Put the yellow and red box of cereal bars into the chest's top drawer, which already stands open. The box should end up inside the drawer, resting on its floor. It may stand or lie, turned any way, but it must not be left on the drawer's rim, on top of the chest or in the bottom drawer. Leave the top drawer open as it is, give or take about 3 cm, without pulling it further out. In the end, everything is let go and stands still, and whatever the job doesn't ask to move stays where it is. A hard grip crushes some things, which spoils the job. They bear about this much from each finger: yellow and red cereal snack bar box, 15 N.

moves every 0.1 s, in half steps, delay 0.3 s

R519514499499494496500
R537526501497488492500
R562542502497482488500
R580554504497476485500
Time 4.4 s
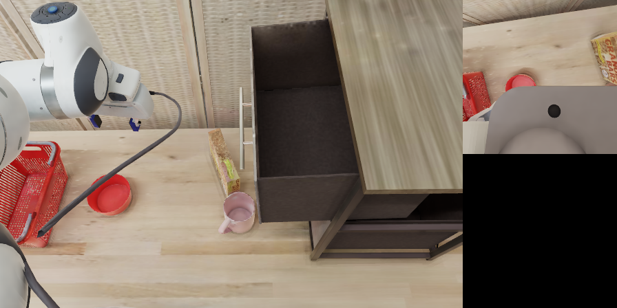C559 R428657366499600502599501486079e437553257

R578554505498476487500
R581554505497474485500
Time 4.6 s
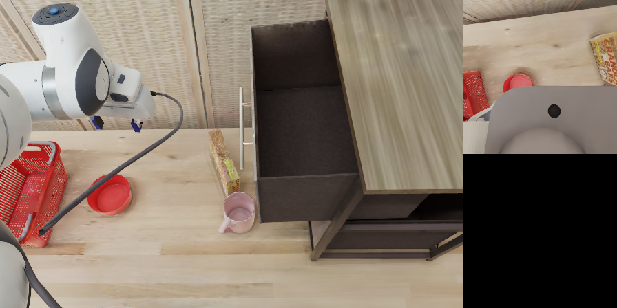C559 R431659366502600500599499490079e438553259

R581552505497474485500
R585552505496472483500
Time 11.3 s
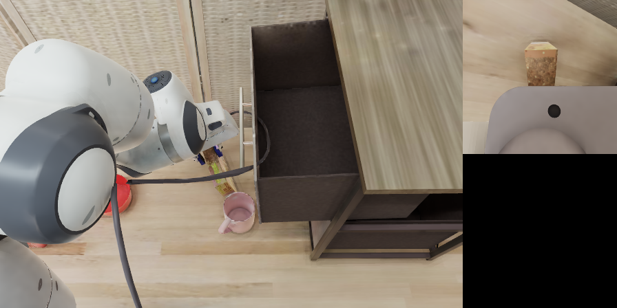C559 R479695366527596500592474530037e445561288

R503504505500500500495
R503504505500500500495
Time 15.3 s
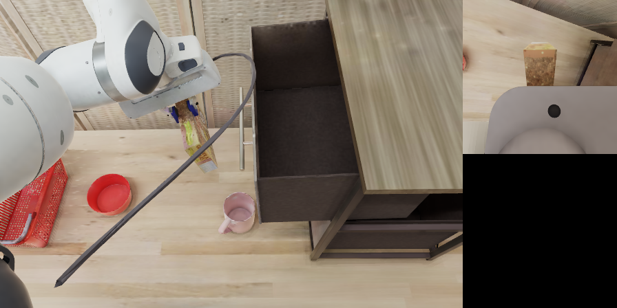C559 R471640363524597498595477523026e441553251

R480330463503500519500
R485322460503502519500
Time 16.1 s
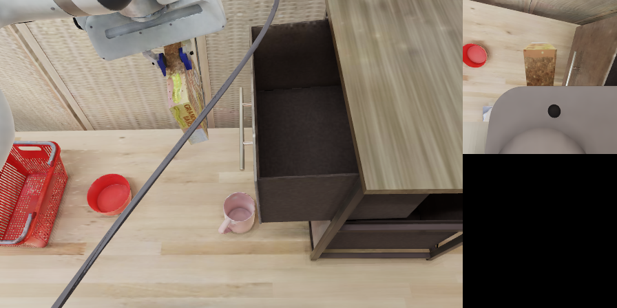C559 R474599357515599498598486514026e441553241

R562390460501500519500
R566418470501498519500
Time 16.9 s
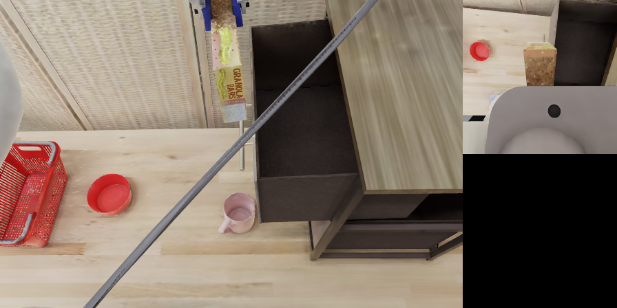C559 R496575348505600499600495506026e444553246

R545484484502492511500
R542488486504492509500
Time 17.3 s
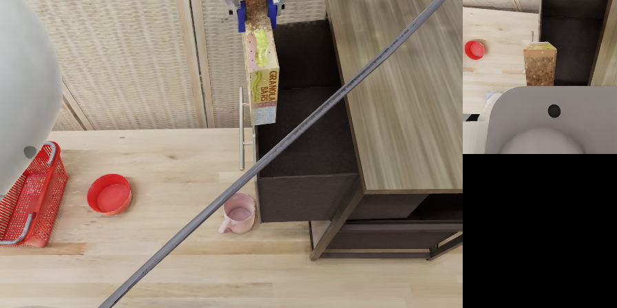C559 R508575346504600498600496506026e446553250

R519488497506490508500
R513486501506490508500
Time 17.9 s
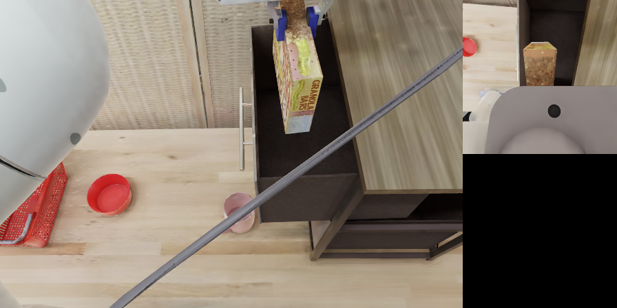C559 R519577344503600497600497505026e448553256

R501484502508492509500
R499484503508492509500
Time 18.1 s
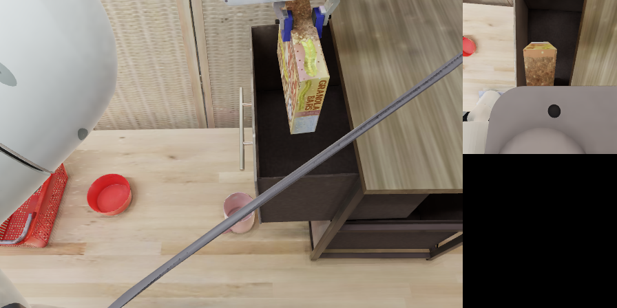C559 R521578344503600496600497506026e448553257

R499484503508492509500
R497484502507490507500
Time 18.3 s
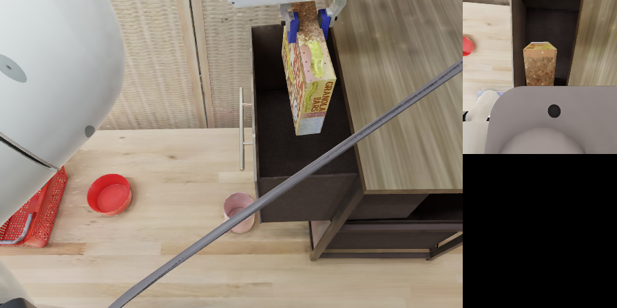C559 R523578343503600496600497506026e449553258

R491482504509490506500
R485482503509490506500
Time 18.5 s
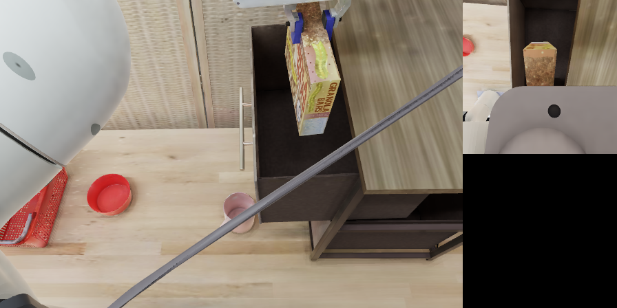C559 R524579343503600496600497505026e449553258

R481480503509490506500
R479480502507490507500
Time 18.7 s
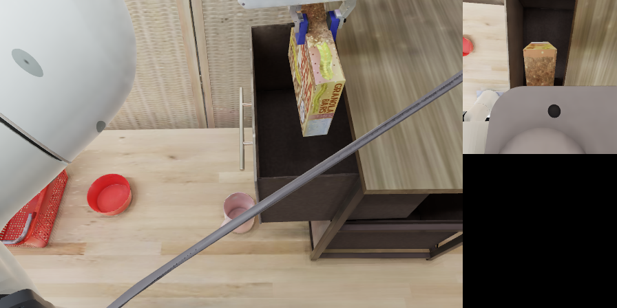C559 R525579343503600496600497505026e449553259

R479480502508490509500
R482482498507492507500
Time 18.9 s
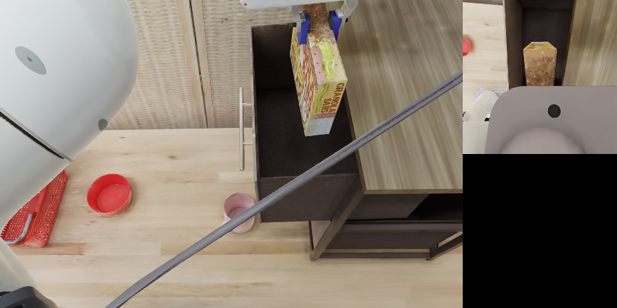C559 R525579344503600496600497505026e449553259

R485488496503496505500
R489494491
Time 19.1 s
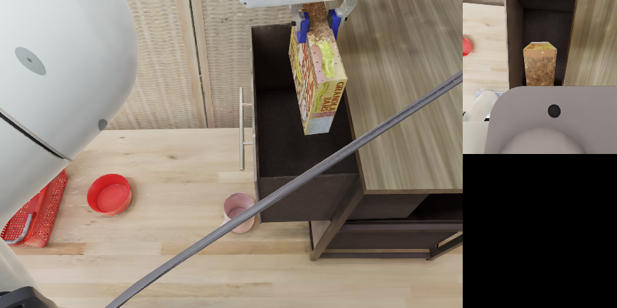C559 R525578344502600498600498508026e449553259

R490498492
R493500493
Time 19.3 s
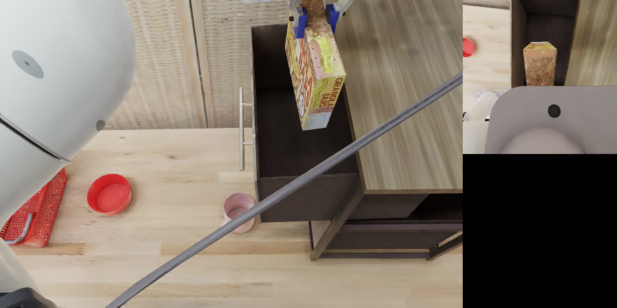C559 R524577345501600500600499509026e449553259

R495500496
R496502498
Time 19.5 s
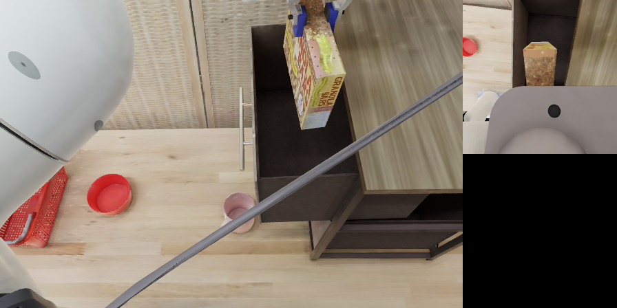C559 R524577344500600500600500509026e449553259

R496502498
R497504499
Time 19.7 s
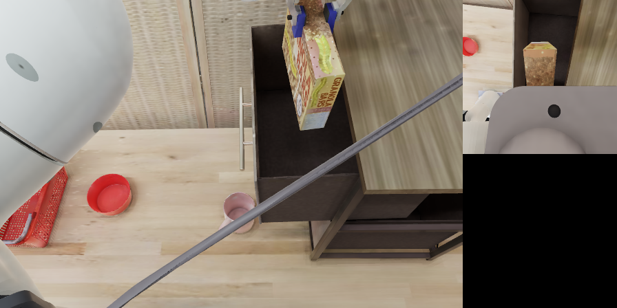C559 R523576344500600500600500509026e449553259

R497504499
R497504499
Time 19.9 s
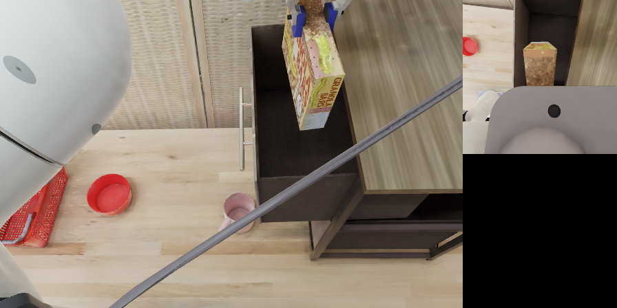C559 R523576344500600500600500509026e449553259

hold
hold
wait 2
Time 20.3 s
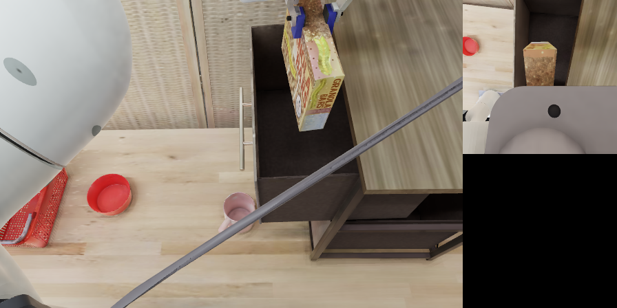C559 R523577344500600499600500509026e449553258

hold
hold
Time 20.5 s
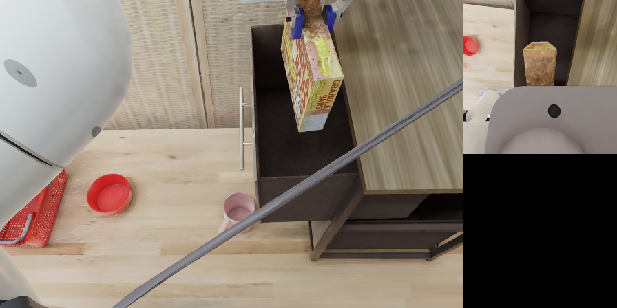C559 R523577343500600499600500510026e449553258

hold
R501530502502494499500
R501560502502488499500
R500558500500488500500
R499574496499484498500
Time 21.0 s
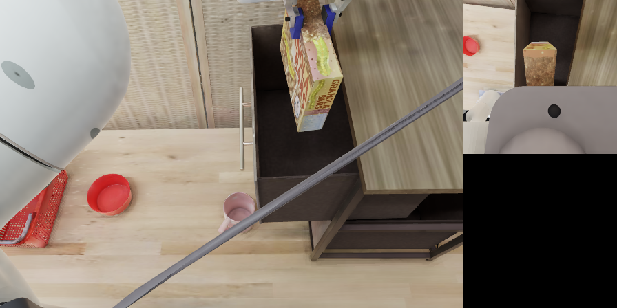C559 R523577344500600500600500510026e449553258

R500578493499482498500
R502562492498484497500
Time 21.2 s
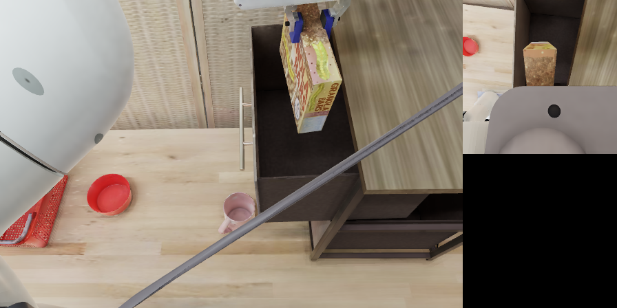C559 R523582345499600501599501512026e449553257

R502570489498482497500
R503574491498482497500
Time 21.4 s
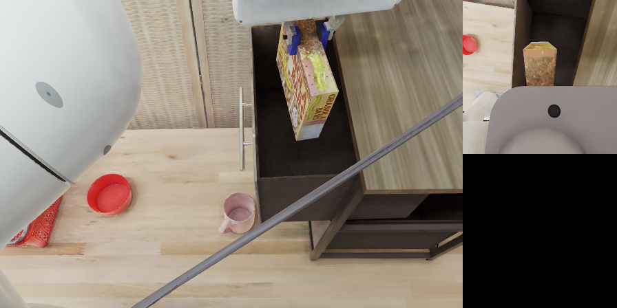C559 R523587345499600501599501515026e448553255

R506556491499484496500
R506564491497484495500
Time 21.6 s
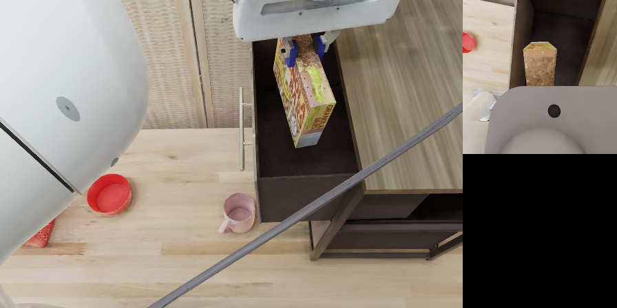C559 R522593345498600501598502518026e448553254

R508568490497482495500
R512572489496474493500
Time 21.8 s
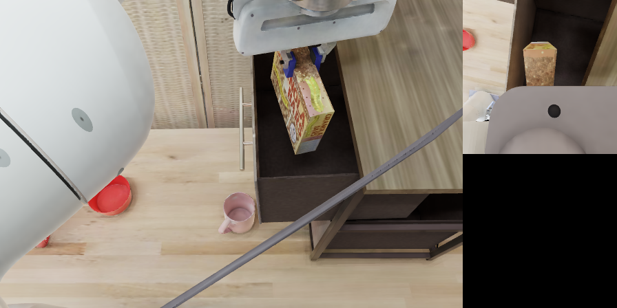C559 R522598345498600501598502522026e448553253

R514574488494470494500
R518558488493460493500
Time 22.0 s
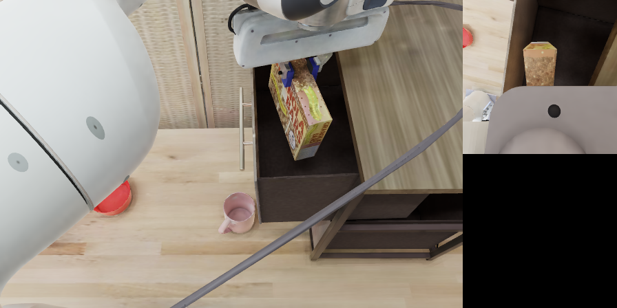C559 R522603345498600500597502525026e448553252

R525542488490454492500
R529520490490448492500
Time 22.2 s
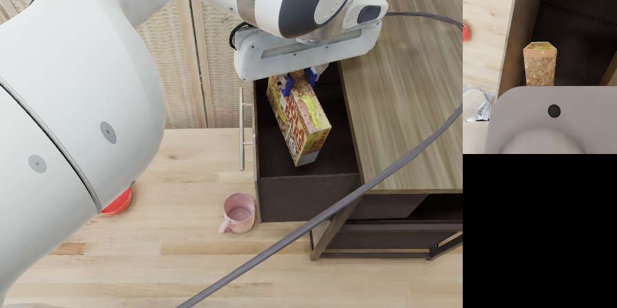C559 R522609345499600499595501531026e448553252

R532508493490446492500
R534500496492446491500
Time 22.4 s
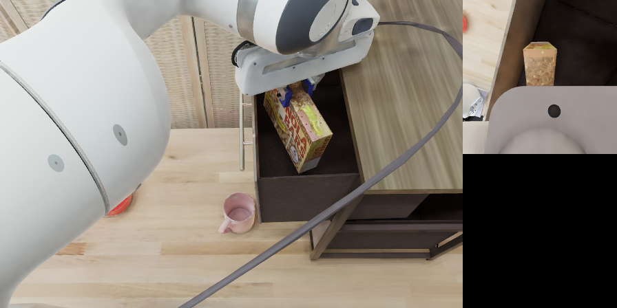C559 R522614344500600498591501541026e448553252

R535498498492444491500
R536500500492444491500
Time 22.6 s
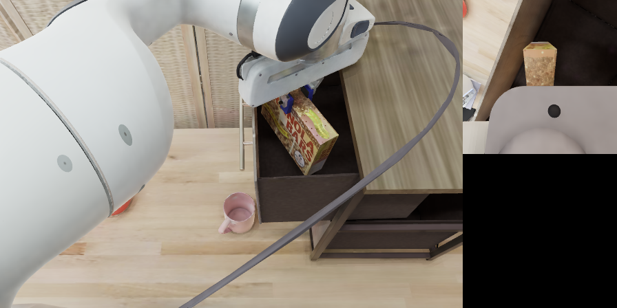C559 R523615344501600496585501553026e448553252

R536500500492444491500
R536500500493446493500
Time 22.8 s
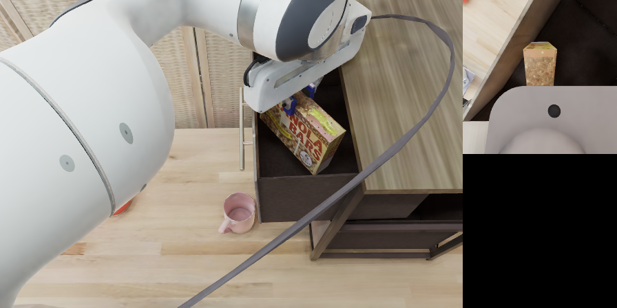C559 R524615344503600496577500564026e448553252

R535502498496446493500
R535500498496444493500
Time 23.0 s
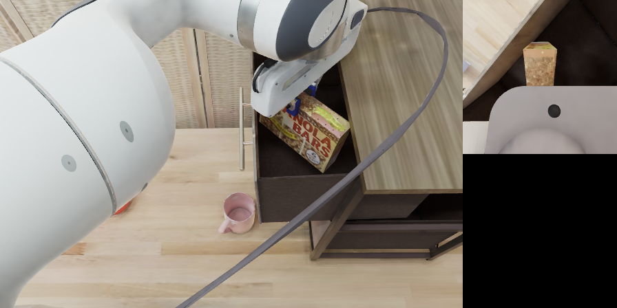C559 R525615344505600496567500574026e448553252

R534500496496444493500
R525502498494444492500
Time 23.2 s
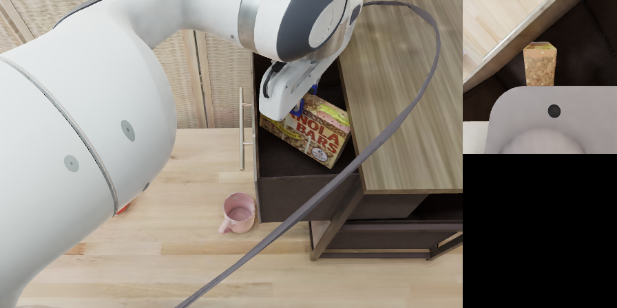C559 R526615344506600496557499582026e449553252

R517504496493446490500
R514524495494446487500
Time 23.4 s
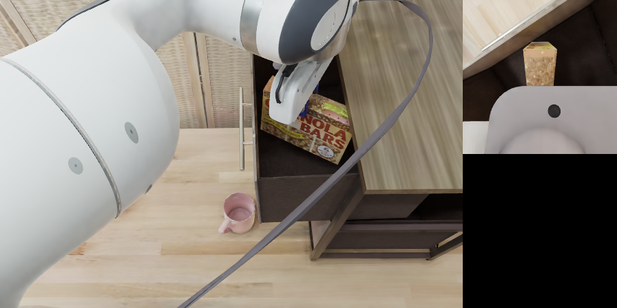C559 R527615344507600497545499589026e449553252

R510540493494446485500
R515558490497452488500
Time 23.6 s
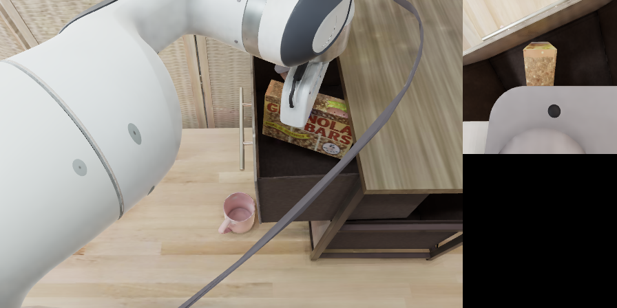C559 R528616344509600498533499595026e449553252

R518568488498458494500
R518564488498470497500
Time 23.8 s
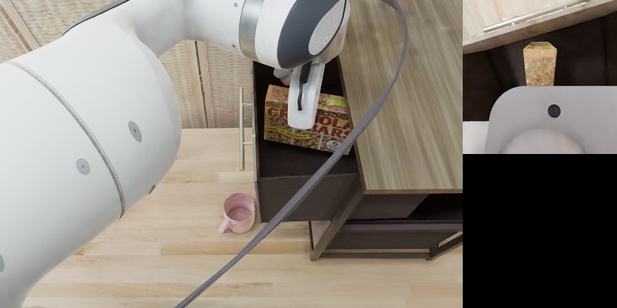C559 R529618345513599498520500598026e449553251

R518556488498480497500
R518540490498490497500
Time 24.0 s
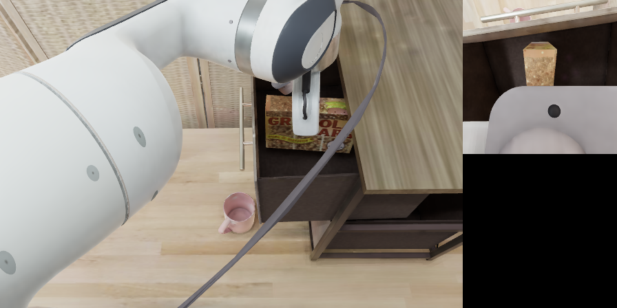C559 R529624345515599499509499600026e449553250

R517526493497494495500
R518518495497496495500
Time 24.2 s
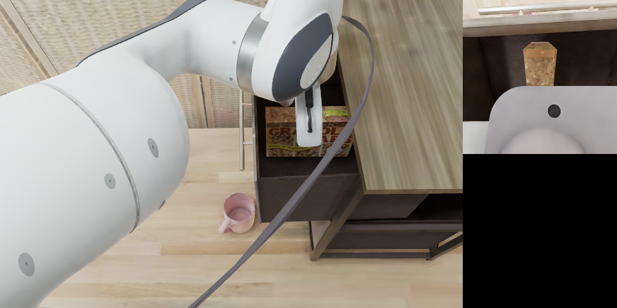C559 R529629344514599500504499600026e449553250

R519512497497496495500
R521510495497496495500
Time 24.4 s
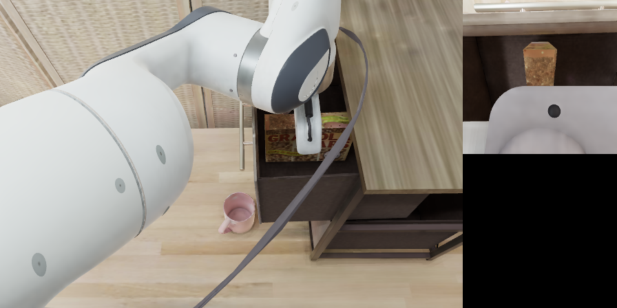C559 R528632344514599501503499600026e450553250

R523508494497498495500
R523508494497498495524
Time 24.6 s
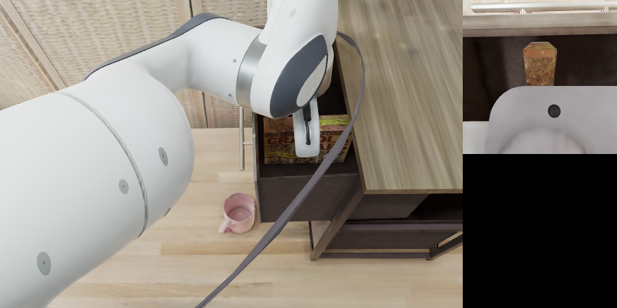C559 R528633344514599501502498600026e450553250

R524506493495498496524
R523504492495498496514
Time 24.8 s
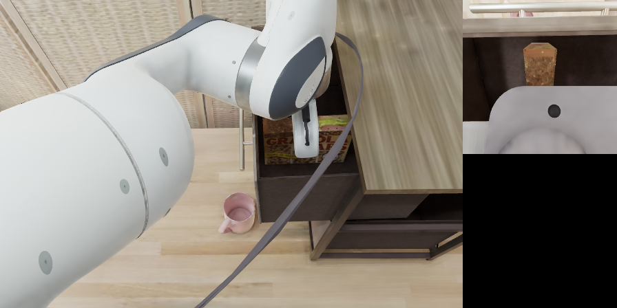C559 R528633344514599502502498600026e450553250

R523500494495498496500
R524498496495498496500
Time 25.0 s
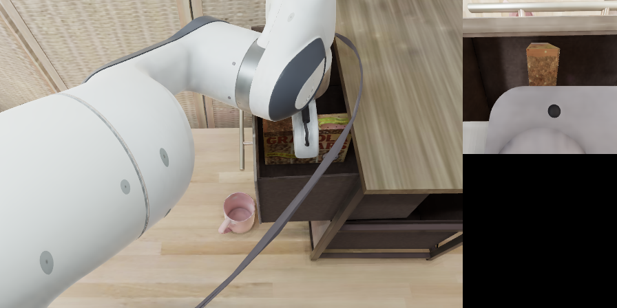C559 R528634344514599502502498600048e450553250

R521498498495498496500
R517496500
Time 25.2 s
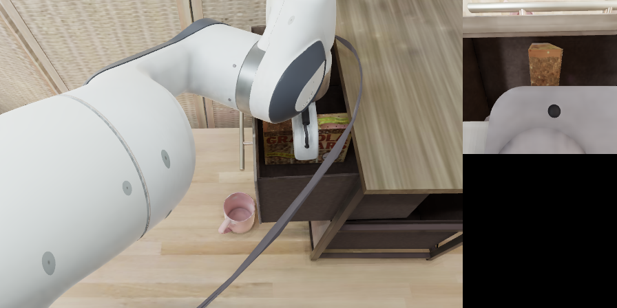C559 R528634344514599501502498600049e450553250

R509478503496498498530
R503460505497500499530
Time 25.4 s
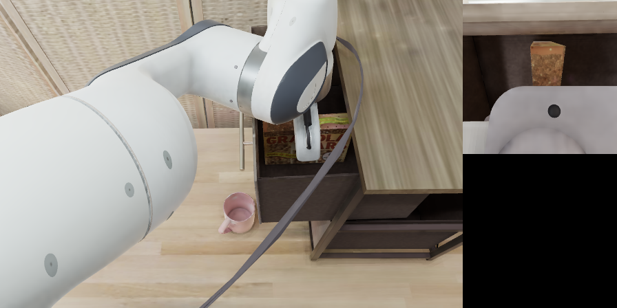C559 R529635343515599501502499600049e450553250

R495430503498500504517
R488404501498500508500
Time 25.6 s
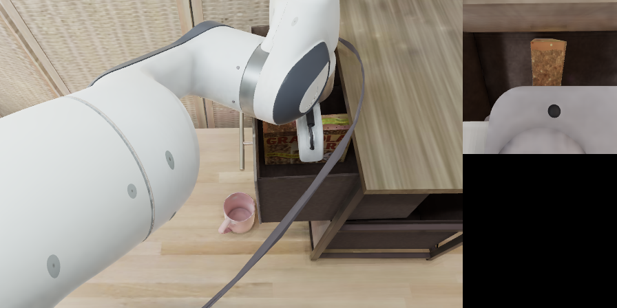C559 R530634343516599501501499600062e450553250

R482378498498500511500
R474360498500500514500
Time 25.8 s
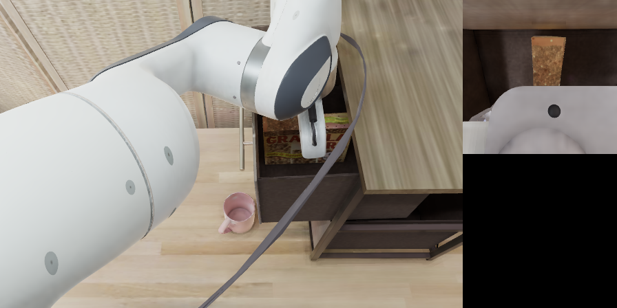C559 R531631344516599500501500600079e450553250

R470352499504500517500
R468350500505500518500
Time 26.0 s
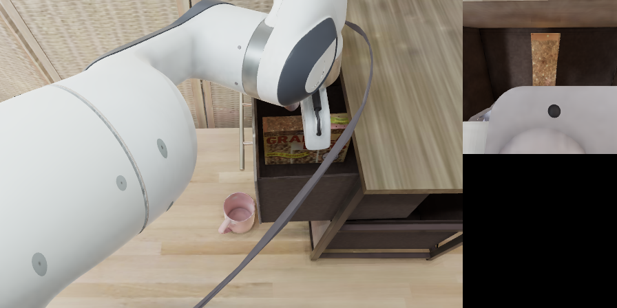C559 R532624344516599498501502600079e450553250

R470364499505500518500
R471378500504500517500
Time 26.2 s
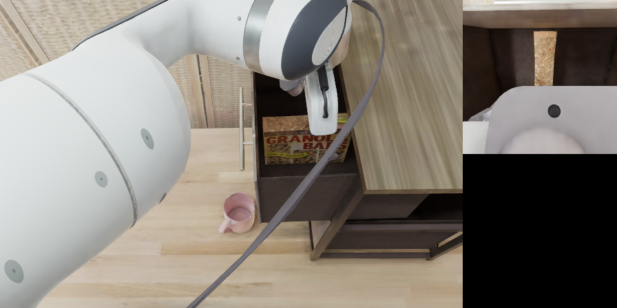C559 R531613344514599498501502600079e450553250

R477422501503498512500
R482458505502498511500
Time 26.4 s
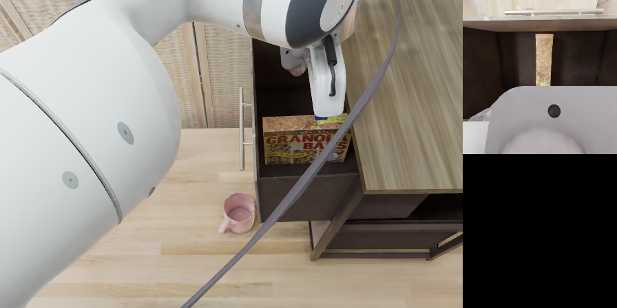C559 R530603343511599498502501600079e450553250

R486488507501500509500
R486502507498500508500
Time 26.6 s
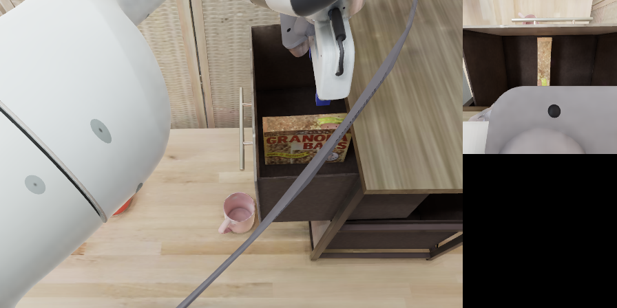C559 R529594343509600500501500600079e450553250

R487504509500500507500
R488502508500500507500
